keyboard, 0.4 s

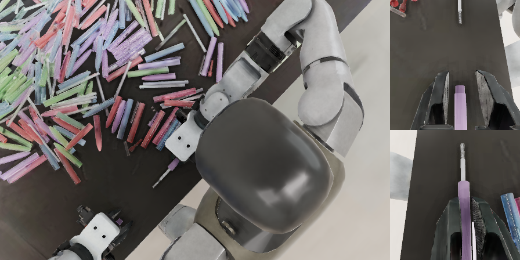R -31 1045 115, -49 70 -53, -74 0 68, 10. L -131 1035 4, 53 64 55, 73 -1 -68, 25. Camera 1057, 0 99 16, 100 0 0

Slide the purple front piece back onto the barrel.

R> x7 L> a9 r1 s10
